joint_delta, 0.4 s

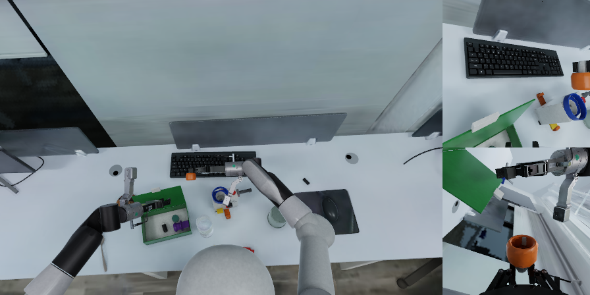R joints 65 17 -68 -50 -71 -48 -39, 522 114 260, 0 100 0, -37 0 93, 16. L joints -97 84 104 -114 -127 41 12, 423 236 193, 45 -52 -73, -21 -85 49, 31. Camera 55 -5 1252, 50 0 -87, -4 -100 -2

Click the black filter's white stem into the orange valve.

R500500500500500500500484 L514501526422405398752499
